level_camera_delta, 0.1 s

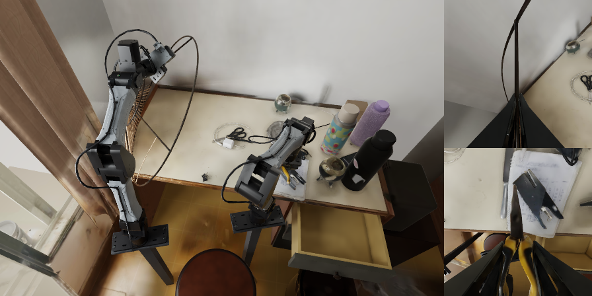R 239 826 573, -4 99 12, 99 6 -14, 45. L -210 533 848, 43 26 86, 62 61 -50, 6. Camera 969, 0 78 63, 100 0 0

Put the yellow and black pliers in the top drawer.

R520500468499507497455 L499502501500501500494
